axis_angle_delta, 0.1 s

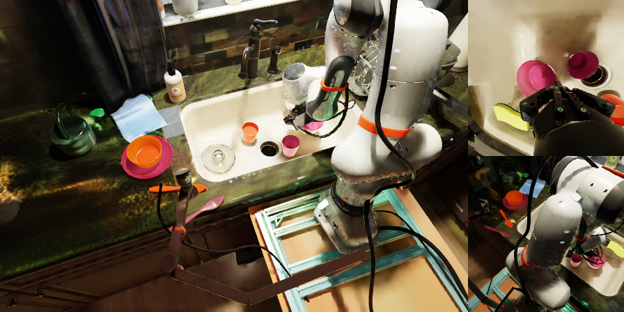R 410 -32 -91, 8 -29 -95, -13 95 -30, 4. Camera -244 431 825, 52 -13 -84, -25 -97 0

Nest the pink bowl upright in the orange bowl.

position: -3.5 4.6 5.6; rotation: -0.20 0.10 0.98 10.8; gripper: 0.0
